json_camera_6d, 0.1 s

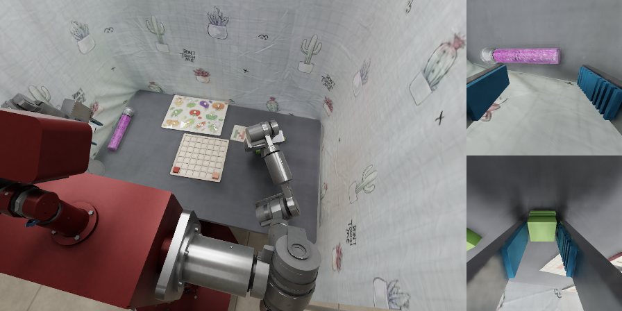R 111 -32 1048, -6 19 98, -98 19 -10, 31. L -553 -88 934, 7 20 98, -19 97 -18, 74. Camera 910, 0 -50 -86
{"right": {"position": [0.111, -0.032, 1.048], "rotation": [0.209, 0.962, -0.173, -0.976, 0.194, -0.102], "gripper": 0.031}, "left": {"position": [-0.553, -0.088, 0.934], "rotation": [0.980, 0.169, -0.102, -0.185, 0.966, -0.181], "gripper": 0.074}}

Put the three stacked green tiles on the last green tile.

{"right": {"position": [0.111, -0.032, 1.049], "rotation": [0.209, 0.962, -0.173, -0.976, 0.194, -0.102], "gripper": 0.034}, "left": {"position": [-0.552, -0.086, 0.935], "rotation": [0.980, 0.168, -0.103, -0.185, 0.965, -0.184], "gripper": 0.074}}
